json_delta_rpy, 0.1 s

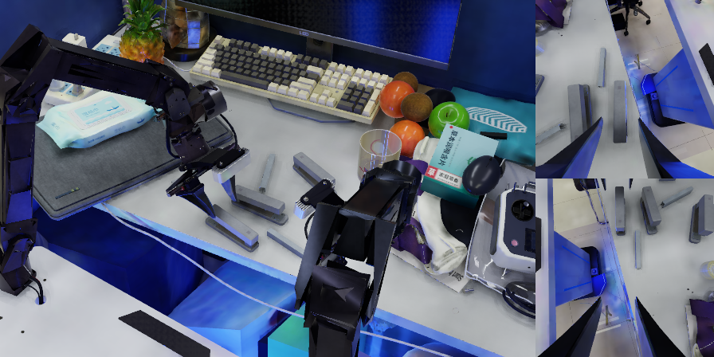R 264 -153 99, 8 57 -82, 99 -15 -1, 39. L 292 69 69, -10 -60 -80, -99 16 1, 48. Camera -461 -510 1024, 61 39 -69, 54 -84 0

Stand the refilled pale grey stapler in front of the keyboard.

{"right": {"position": {"x": 0.8, "y": 0.4, "z": -0.8}, "grip": 0.46}, "left": {"position": {"x": 0.1, "y": 0.0, "z": 0.4}, "grip": 0.54}}
